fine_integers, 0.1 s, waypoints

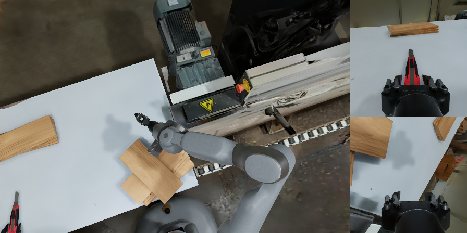R 573 -61 198, 59 32 -74, 54 53 66, 62. L 332 657 14, 83 -27 -50, -31 -95 0, 55. Camera 249 -108 1422, 22 -8 -97, -33 -94 0
57300,-6074,19799,10850,23432,8022,6156,33184,65655,1446,25590,-4013,14858,5465

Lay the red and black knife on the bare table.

57252,-6077,19829,10897,23450,7962,6216,32234,65977,3463,25583,-4066,14816,5562
